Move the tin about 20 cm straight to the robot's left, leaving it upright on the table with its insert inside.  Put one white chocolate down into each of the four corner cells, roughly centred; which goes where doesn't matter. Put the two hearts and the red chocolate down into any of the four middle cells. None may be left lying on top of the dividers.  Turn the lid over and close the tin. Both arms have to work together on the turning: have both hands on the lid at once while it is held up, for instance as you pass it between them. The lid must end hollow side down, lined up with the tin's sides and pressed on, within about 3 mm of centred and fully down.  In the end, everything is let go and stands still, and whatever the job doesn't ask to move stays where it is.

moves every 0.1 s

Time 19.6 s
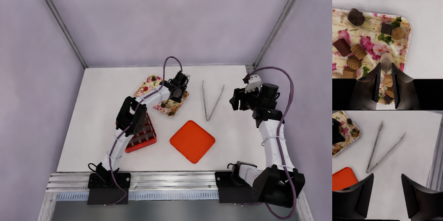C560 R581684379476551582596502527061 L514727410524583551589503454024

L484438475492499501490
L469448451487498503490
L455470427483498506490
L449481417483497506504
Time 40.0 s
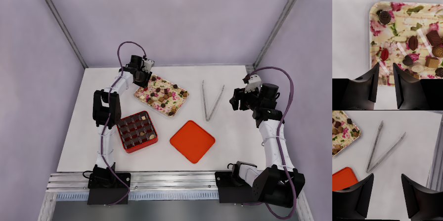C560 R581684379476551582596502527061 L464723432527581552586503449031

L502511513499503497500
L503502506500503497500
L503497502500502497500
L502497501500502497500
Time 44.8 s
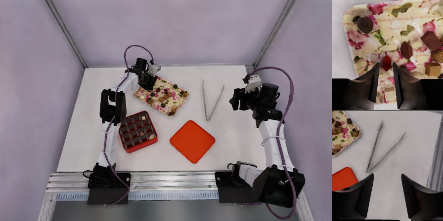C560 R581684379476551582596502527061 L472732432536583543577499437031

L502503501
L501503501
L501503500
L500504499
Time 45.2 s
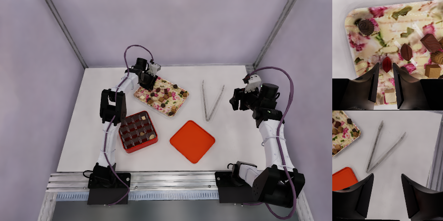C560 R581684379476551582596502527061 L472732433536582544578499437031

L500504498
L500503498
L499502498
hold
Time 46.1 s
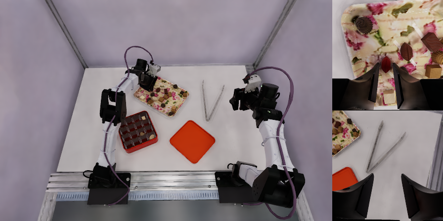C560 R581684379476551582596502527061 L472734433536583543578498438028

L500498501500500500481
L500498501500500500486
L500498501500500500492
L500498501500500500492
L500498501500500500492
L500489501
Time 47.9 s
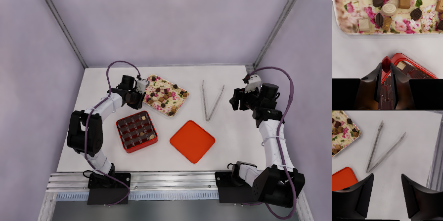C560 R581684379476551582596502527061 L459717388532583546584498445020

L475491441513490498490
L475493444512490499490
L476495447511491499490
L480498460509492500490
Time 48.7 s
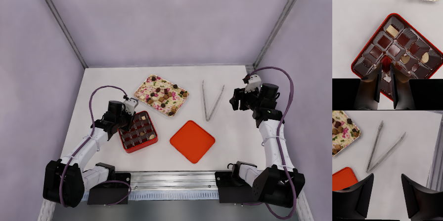C560 R581684379476551582596502527061 L451714363530575559588501453020

L493507496500497502490
L493505497500497502490
L493505497501497502490
L494504498501498502490
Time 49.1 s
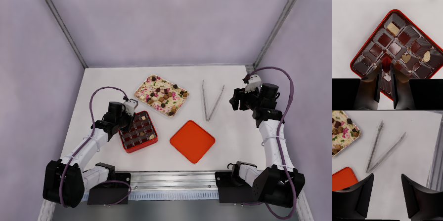C560 R581684379476551582596502527061 L450715361529576559589502454020

L496501499
L498498502
L500498503
L501499502
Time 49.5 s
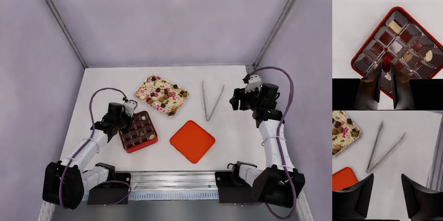C560 R581684379476551582596502527061 L450715361527575560589503455020

L501499502
hold
hold
hold
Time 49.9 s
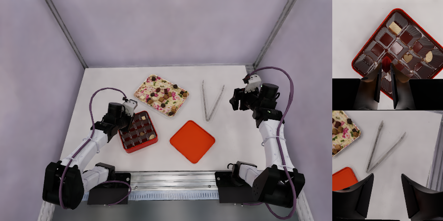C560 R581684379476551582596502527061 L450715362528575560589503455020

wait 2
L500507499497500500490
L500513499495500501490
L501518499493500501490
L501521499492500501490
L501518499494500501490
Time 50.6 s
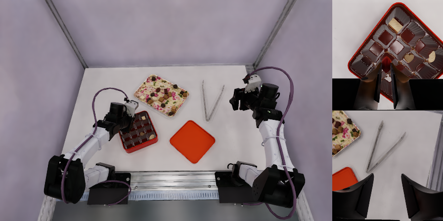C560 R581684379476551582596502527061 L450720362526578556589502455020

L501513499495500501490
L501511499496500501490
L501511499496500501490
L500512500496500501490
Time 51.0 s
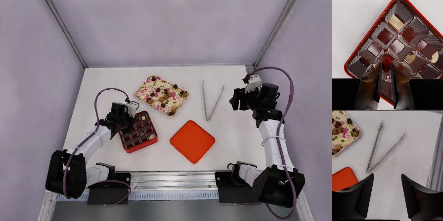C560 R581684379476551582596502527061 L450723361526581553589501455020

L500512500495500501490
L500510499496500500490
L500506499
L501502500
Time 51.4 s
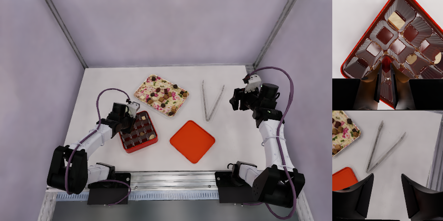C560 R581684379476551582596502527061 L450725361525582551589501455020

L501502499
L501502499
L501502499
L501502499
L501502499
hold
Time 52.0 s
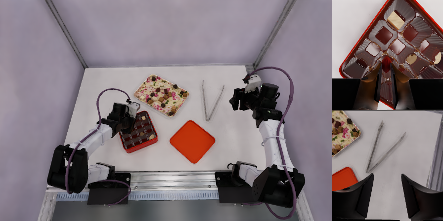C560 R581684379476551582596502527061 L450726361526582550589500455020

hold
hold
hold
hold
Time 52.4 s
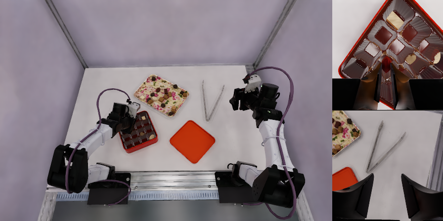C560 R581684379476551582596502527061 L450726361526582550589499454020

L500499500500499501514
L500499500500499501506
hold
hold
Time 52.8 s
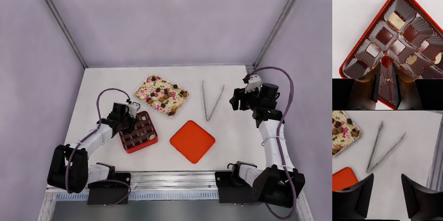C560 R581684379476551582596502527061 L450726361526582550589500454026

hold
hold
hold
L499490500503500499500
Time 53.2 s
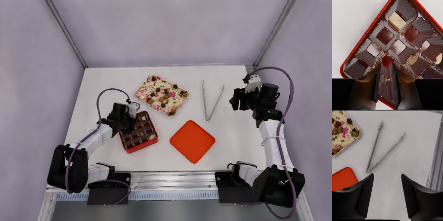C560 R581684379476551582596502527061 L450726361525583550589500455026

L499481500506500498500
L500468500510500497500
L501457501514500496500
L506455512509498497500
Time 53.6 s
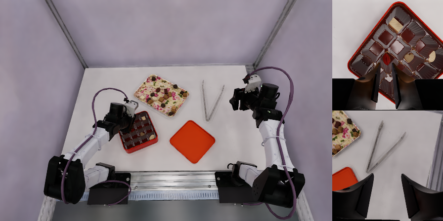C560 R581684379476551582596502527061 L450717361527577558590502456026

L509457523503496499500
L518474545498494500500
L524493557495493501500
L526510563493492501506
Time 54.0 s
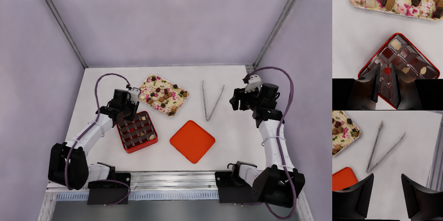C560 R581684379476551582596502527061 L455710375524578557592501460026

L527511568495491501506
L528504573498490500508
L530499575500490500500
L529504573498491500505
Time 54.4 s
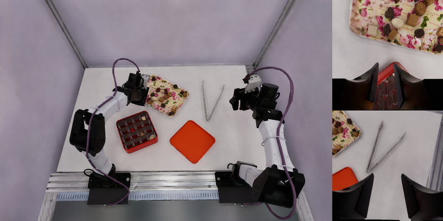C560 R581684379476551582596502527061 L464714399519581555595500468034

L527511568496491501500
L523522557494491501500
L520529548494492501500
L515528531494494501500
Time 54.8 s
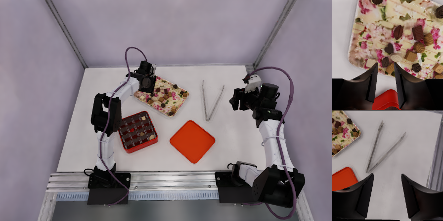C560 R581684379476551582596502527061 L472721419514583553597499476036

L511523522495495501500
L506511510497497501500
L504501504
L502497500
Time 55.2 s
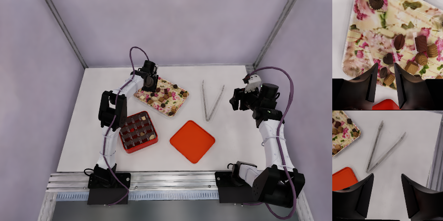C560 R581684379476551582596502527061 L474726423512586550598499479036

L502496500
L503495501
L503495502
L502495502
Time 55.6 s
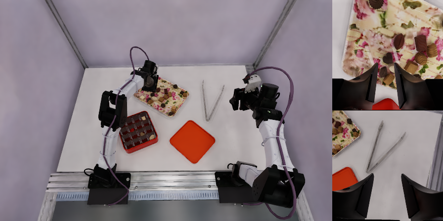C560 R581684379476551582596502527061 L474726423512586550598499479036

L502497501
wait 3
L500506500
L500511500498500500500
L501515500
L501515500
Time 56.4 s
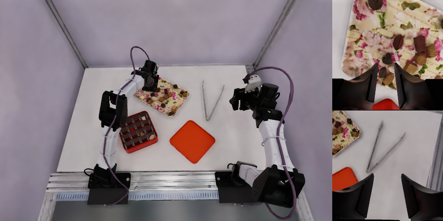C560 R581684379476551582596502527061 L474726423511586550598499479036

L501516500
L501515501498500500500
L502515501
L502517501
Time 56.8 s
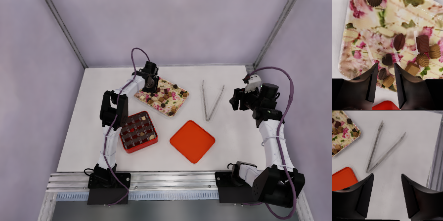C560 R581684379476551582596502527061 L474729423511587548598500479036

L502517502
L502512502
L502509503
L502509501
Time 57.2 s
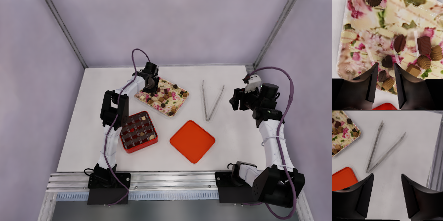C560 R581684379476551582596502527061 L474730423511587549598500479036

L501510500
L501510500
L501510499
L501510499
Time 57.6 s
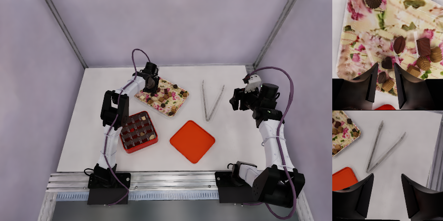C560 R581684379476551582596502527061 L475731424511586549598499479036

L500509497
L500507497
L500503497
hold
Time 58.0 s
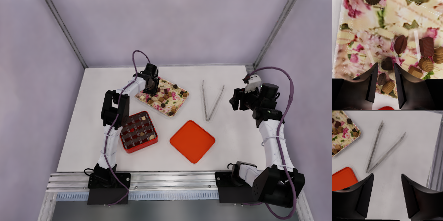C560 R581684379476551582596502527061 L474733423511587548598499479036

hold
hold
L500499500499500500479
L500499500499500500479
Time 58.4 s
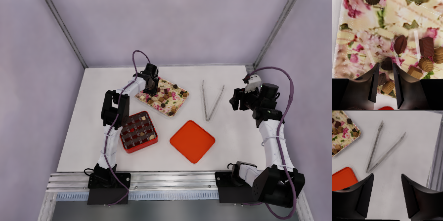C560 R581684379476551582596502527061 L474733423511587548598499479028

L500499500499500500484
L500499500499500500491
L500499500499500500492
L500499500499500500492
L500490500
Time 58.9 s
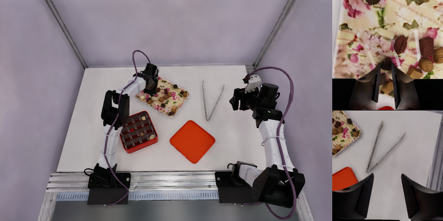C560 R581684379476551582596502527061 L474733423510587548598500479024

L500482500
L500462500500501500490
L500446500
L495439483502504500490
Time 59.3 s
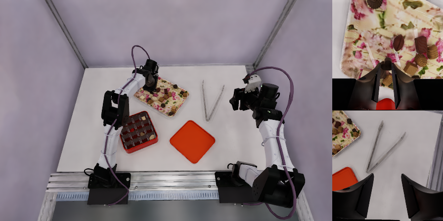C560 R581684379476551582596502527061 L475725424510588547598500480024

L490439464503506500490
L484455439503509500490
L482463429506511499490
L483474430510512498490
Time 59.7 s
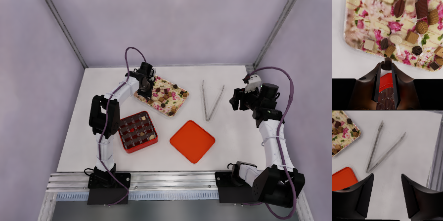C560 R581684379476551582596502527061 L468717403511590542597500474024

L486483438513512496490
L487489442514512496490
L487491443514513495490
L489490447514512495490
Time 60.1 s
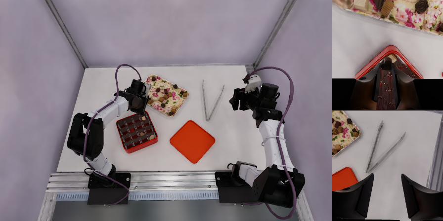C560 R581684379476551582596502527061 L462718380516588545594500466024

L490489451513512495490
L494490464512510496490
L497493473510509497490
L500495488507507498490
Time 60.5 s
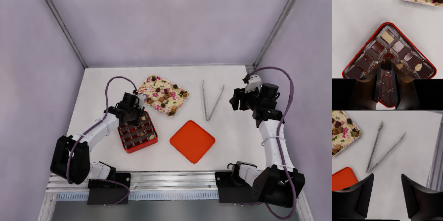C560 R581684379476551582596502527061 L459716366522584549591500459024

L502497496505505499490
L502497501505504499490
L502497501505503499490
L502497501504503499490
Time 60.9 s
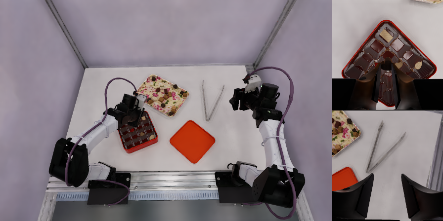C560 R581684379476551582596502527061 L459716366523584550591501458024

L502497501504503499490
L501497501504502499490
L501497501503502499490
L501498501
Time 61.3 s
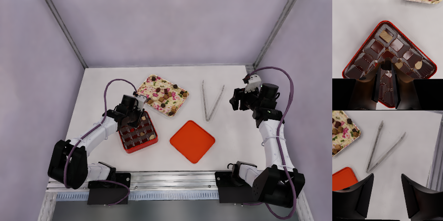C560 R581684379476551582596502527061 L459716366524582552590501456024

L501499502
hold
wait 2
L500507500498499500490
L500512499496499501490
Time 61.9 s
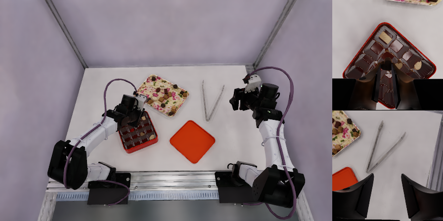C560 R581684379476551582596502527061 L460715366525581552589501455024

L500517499494499502490
L500521498493499502490
L500520498493499502490
L500515499495499501490
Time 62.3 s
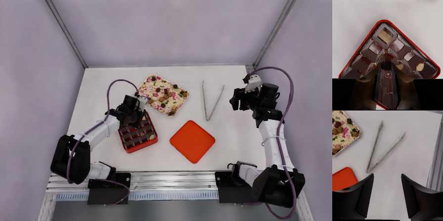C560 R581684379476551582596502527061 L460720366524584548589501455024

L500513499496499501490
L500513499496499501490
L500514498495499501490
L500514498495499501490
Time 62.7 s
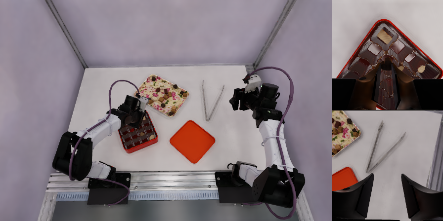C560 R581684379476551582596502527061 L460722366523586546589500455024

L500512497496499501490
L500508498497499500490
L500506498
L499506497497499500490
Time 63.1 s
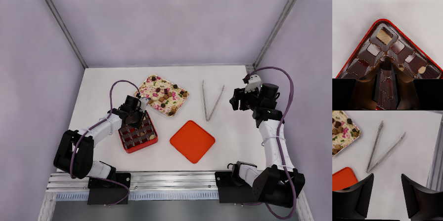C560 R581684379476551582596502527061 L460723366523586545589500454024

L499506497497499501490
L498506497497499501490
L498506497497499501490
L498504498
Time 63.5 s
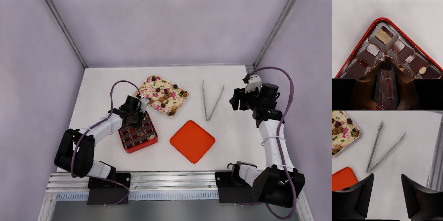C560 R581684379476551582596502527061 L460725366523587544589500454024

L499502498
hold
hold
hold
hold
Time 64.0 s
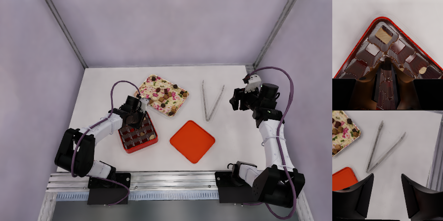C560 R581684379476551582596502527061 L460725365523587543589499455024

hold
hold
hold
hold
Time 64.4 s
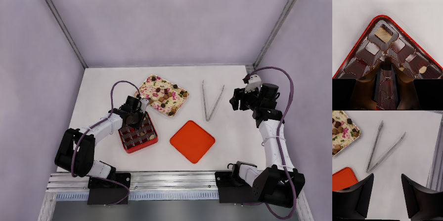C560 R581684379476551582596502527061 L460725365522588543589499455024

hold
hold
L500499501501500500514
L500499501501500500506
hold
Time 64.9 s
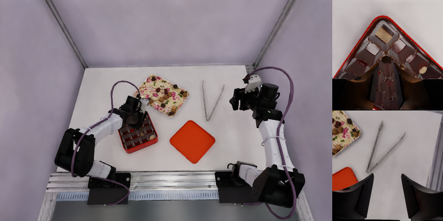C560 R581684379476551582596502527061 L460725365522588543589499455032

hold
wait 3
L500491501503500499500
L500482501505500498500
L500469501509500496500
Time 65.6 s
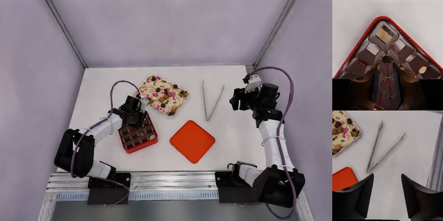C560 R581684379476551582596502527061 L460724365523587544589499455030

L500458500512500494500
L500454509508500497500
L500457518501501500500
L501476541494502503500
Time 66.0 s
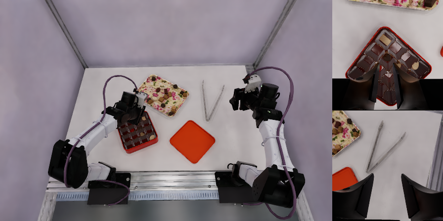C560 R581684379476551582596502527061 L461710369526582552589500455030

L501493558492503505500
L498512565489504506505
L499517565489505506505
L500515567491506505507
